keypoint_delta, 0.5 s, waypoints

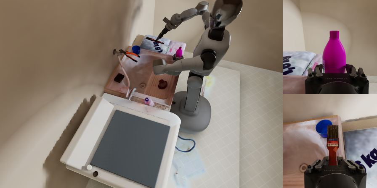R 154 1092 1393, -56 83 4, 35 19 92, 23. L 395 1184 1281, 25 22 94, 97 0 -26, 64. Camera 1261, 0 84 55, 100 0 0

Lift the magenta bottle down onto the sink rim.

R501501500507504521491495480 L502507501488497503515498496
